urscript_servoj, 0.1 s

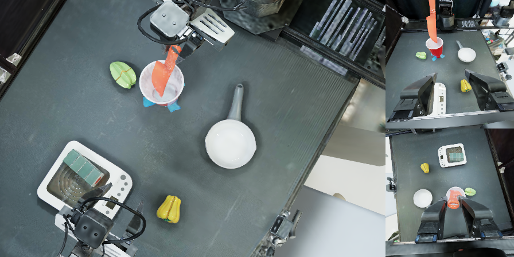R joints -11 -33 24 1 59 -1, 50 -154 314, 10 62 -78, 99 -16 1, 23. L joints 0 -35 50 3 14 -4, 2 114 244, 0 -87 -50, -100 0 1, 61. Camera -118 66 1156, 8 -14 -99, -86 -50 0
servoj([-0.1922, -0.5840, 0.4210, 0.0159, 1.0303, -0.0169]) # right
rq_move(163) # right
servoj([-0.0030, -0.6022, 0.8726, 0.0585, 0.2412, -0.0710]) # left
rq_move(8) # left

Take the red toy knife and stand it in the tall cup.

servoj([-0.2146, -0.5993, 0.4331, 0.0113, 1.0657, -0.0135]) # right
rq_move(255) # right
servoj([-0.0060, -0.5972, 0.8850, 0.0741, 0.2429, -0.0808]) # left
rq_move(3) # left
